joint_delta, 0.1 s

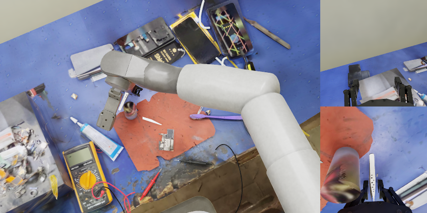R joints 74 8 -106 -49 -10 4 59, 542 -83 14, 19 -5 -98, 71 69 11, 18. L joints 12 28 -29 -125 -30 47 -26, 470 322 301, 92 -28 -28, -29 -96 3, 72. Camera 112 10 1118, 29 -14 -95, -42 -91 0

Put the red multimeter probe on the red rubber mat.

R499501499498499498499502
